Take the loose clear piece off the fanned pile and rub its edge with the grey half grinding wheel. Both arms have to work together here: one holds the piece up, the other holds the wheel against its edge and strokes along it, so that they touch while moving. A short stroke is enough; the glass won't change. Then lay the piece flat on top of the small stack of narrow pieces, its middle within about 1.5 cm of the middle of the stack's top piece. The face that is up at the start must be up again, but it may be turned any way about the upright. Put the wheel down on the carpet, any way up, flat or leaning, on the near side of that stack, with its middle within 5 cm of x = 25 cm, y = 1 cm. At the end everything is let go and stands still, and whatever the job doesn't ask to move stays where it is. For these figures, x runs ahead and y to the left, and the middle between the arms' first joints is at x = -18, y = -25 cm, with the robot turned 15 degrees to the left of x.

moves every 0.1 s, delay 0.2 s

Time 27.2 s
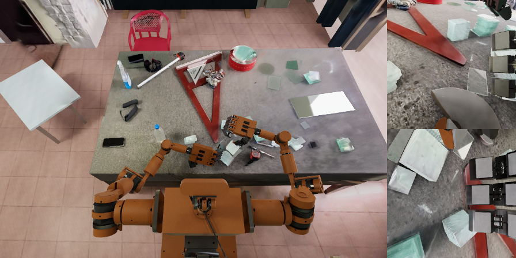C562 R570813401502600495531495405033e650790312 L523833383492570571587470540078e422795317

L500502500
L500502500
L500502500
L500503500
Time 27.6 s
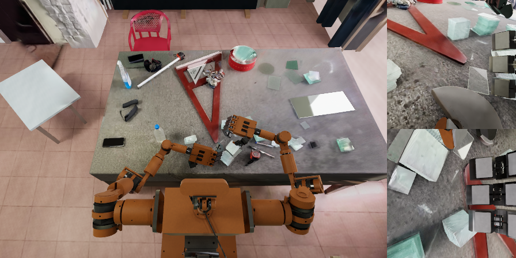C562 R570813401502600495531495405033e650790312 L523833383492570571587470540078e422795317

L500503500500499500500
L499502500
L499503500
hold
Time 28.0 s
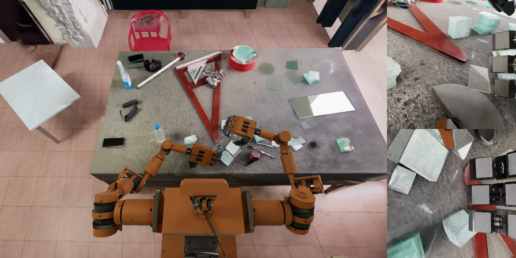C562 R570813401502600495531495405033e650790312 L523835383491571570586470541078e422795317

L500502500
L500502500
L500502500
L500502500
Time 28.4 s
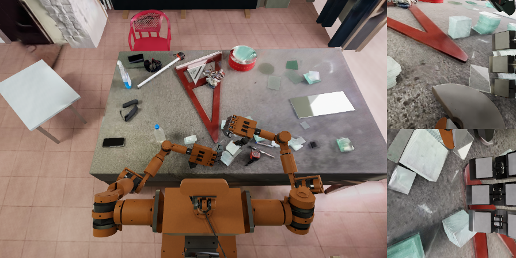C562 R570813401502600495531495405033e650790312 L522835383491570570586470541078e422795317

L500502500
L500502500
L500500500
L500500500
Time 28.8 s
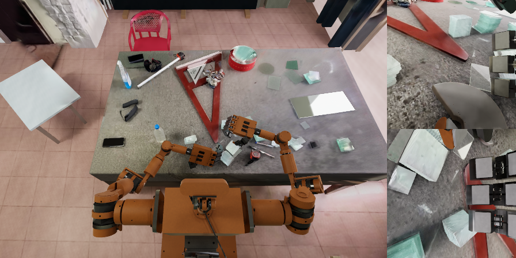C562 R570813401502600495531495405033e650790312 L522836383491571570586470541078e422795317

hold
hold
L500500500500500500491
L500500500500500500491
hold
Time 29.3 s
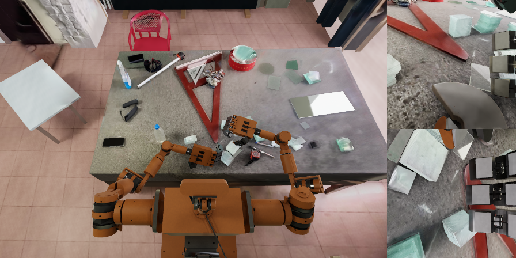C562 R570813401502600495531495405033e650790312 L522836383491571570586470541072e422796317

hold
hold
hold
hold
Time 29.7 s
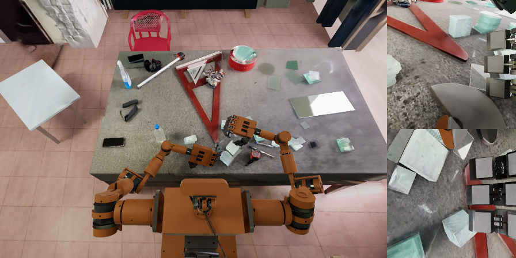C562 R570813401502600495531495405033e650790312 L522836383491570570586470541068e423796317

L500500500500500500478
L500500500500500500478
hold
hold
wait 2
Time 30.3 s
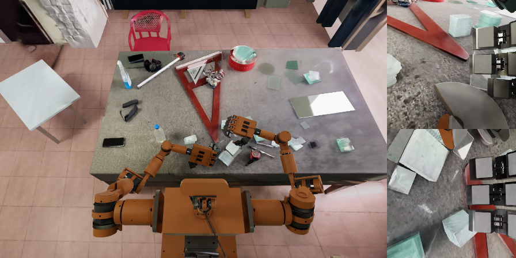C562 R570813401502600495531495405033e650790312 L522836383491571570586470541044e423796317

hold
hold
L494490501501501500500
L489480502
L474473504504504500500
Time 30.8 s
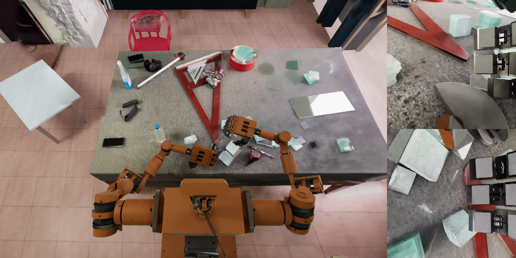C562 R570813401502600495531495405033e650790312 L522835382491571570587471540045e421795317

L461470507506507500500
L469479506504505500500
L482489504503502500500
L487493503502502500500
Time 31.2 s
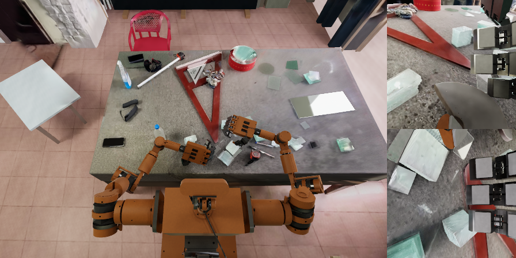C562 R570813401502600495531495405033e650790312 L509824385496567574589468533045e414794319

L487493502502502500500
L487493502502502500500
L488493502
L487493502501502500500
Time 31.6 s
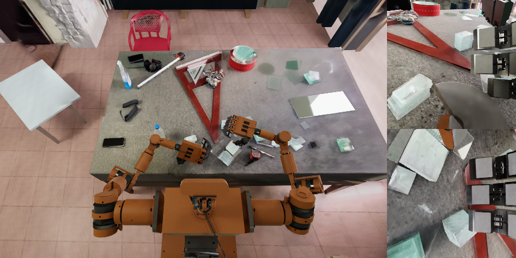C562 R570813401502600495531495405033e650790312 L506822385498565576590467530044e410794321

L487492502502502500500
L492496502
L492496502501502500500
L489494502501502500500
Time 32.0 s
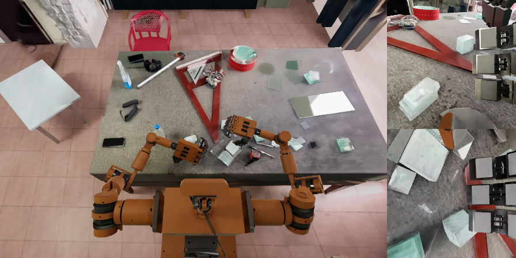C562 R570813401502600495531495405033e650790312 L501819386500563578590466527044e406792322

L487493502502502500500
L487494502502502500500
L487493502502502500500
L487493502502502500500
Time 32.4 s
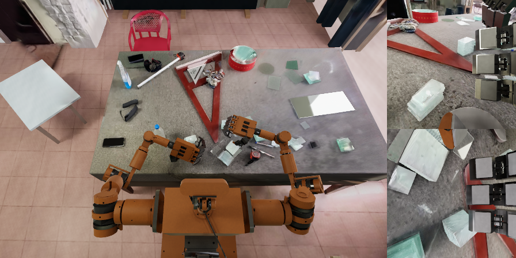C562 R570813401502600495531495405033e650790312 L496817387502562579591466524044e404792323

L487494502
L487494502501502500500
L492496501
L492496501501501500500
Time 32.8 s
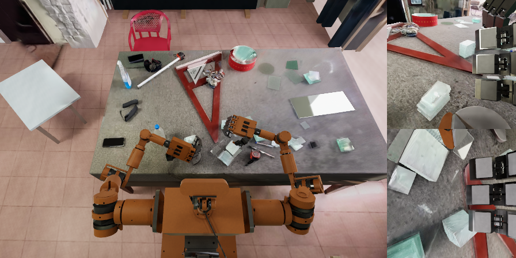C562 R570813401502600495531495405033e650790312 L491814388505559580592465520044e400790324

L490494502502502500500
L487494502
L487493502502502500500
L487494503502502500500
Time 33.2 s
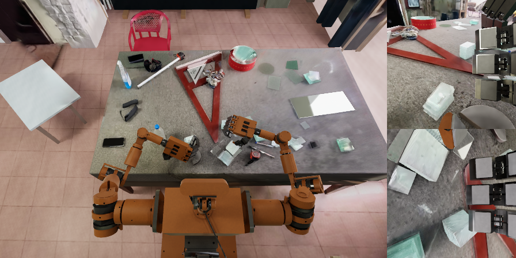C562 R570813401502600495531495405033e650790312 L487812388507558581592465518044e398789325

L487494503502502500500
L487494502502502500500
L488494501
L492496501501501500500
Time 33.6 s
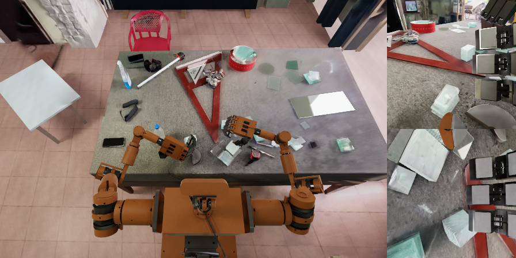C562 R570813401502600495531495405033e650790312 L481809389510555583592464513044e395787326

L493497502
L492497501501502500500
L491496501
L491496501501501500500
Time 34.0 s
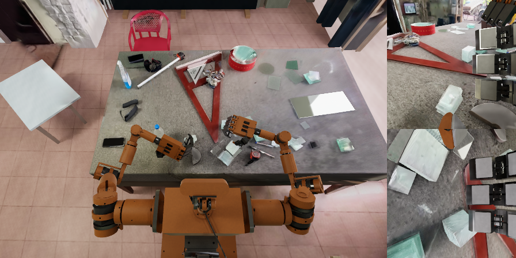C562 R570813401502600495531495405033e650790312 L479807390511554583593464511044e393786326

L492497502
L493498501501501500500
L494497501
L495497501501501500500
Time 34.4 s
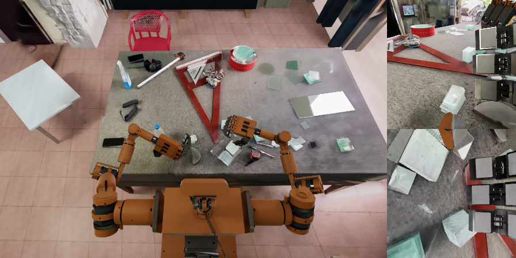C562 R570813401502600495531495405033e650790312 L475806391512553584593464509044e391785327

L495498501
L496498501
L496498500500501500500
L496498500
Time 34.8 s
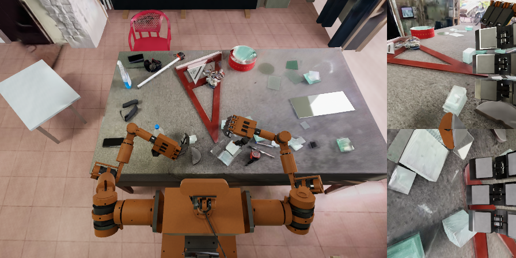C562 R570813401502600495531495405033e650790312 L473805391513552584593464508044e390784328

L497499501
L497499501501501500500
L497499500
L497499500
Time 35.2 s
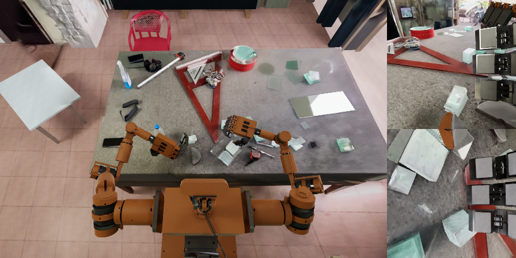C562 R570813401502600495531495405033e650790312 L472804391514552584593463507044e389784328

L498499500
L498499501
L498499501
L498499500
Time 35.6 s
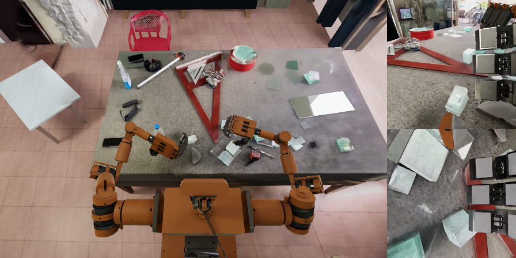C562 R570813401502600495531495405033e650790312 L471804391515551585593463506044e389783328

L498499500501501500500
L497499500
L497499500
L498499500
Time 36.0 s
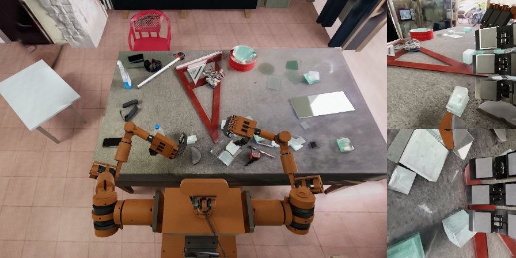C562 R570813401502600495531495405033e650790312 L470804391515551585593463505044e389783328

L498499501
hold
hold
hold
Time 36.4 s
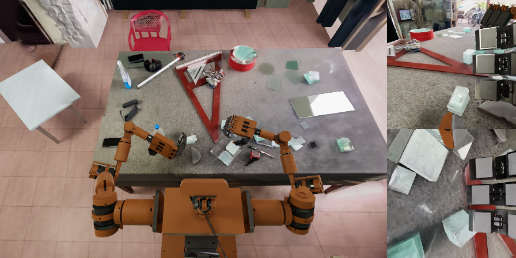C562 R570813401502600495531495405033e650790312 L469803392515550585593463505044e388783329

hold
R496505499500500498500e498501500
R487516496500500494500e494504500
R477528494500500489500e488507499
R469534491502500486500e482510500
R464532492504500486500e480511499
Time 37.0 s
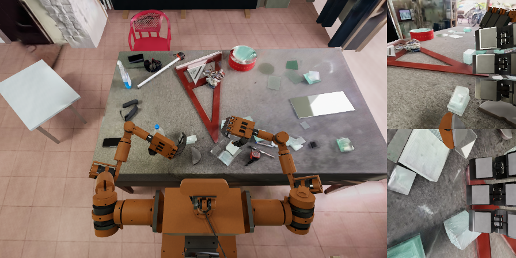C562 R565819400510599495530492405033e647792312 L469803392515550585593463505044e388783329

R463526493506500487500e479510499
R465517494508500489500e480509498
R472508496508500492500e484508498
R482503498505500496500e490505498
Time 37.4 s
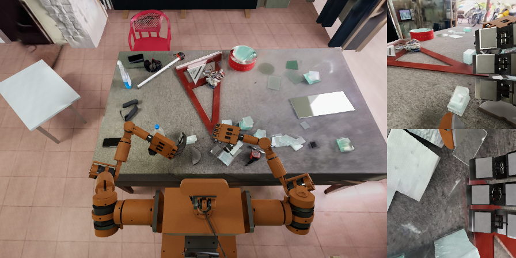C562 R551830397529596502529494404033e640796311 L469803392515550585593463505044e388783329

R493501499e496502499
hold
hold
hold
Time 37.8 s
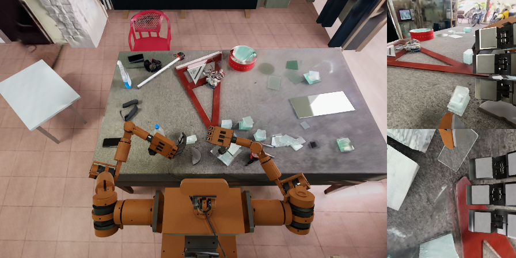C562 R546831396532595507529497404033e637797311 L469803392515550585593463505044e388783329

hold
R500503500
R500505500
R500505500
R500505500
R500505500
R500505500
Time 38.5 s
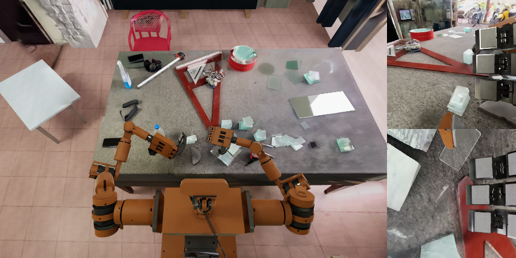C562 R546833397532594507529497404033e637798310 L469803392515550585593463505044e388783329

R499503500
R499502500500500500494
R500503500500500500494
R500503500
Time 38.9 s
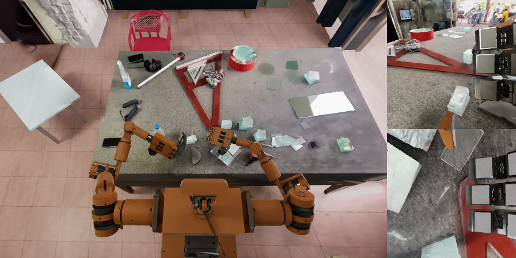C562 R546834397532594507529497404024e636798310 L469803392515550585593463505044e388783329

R500503499
R500502500
R500502500
R500503500
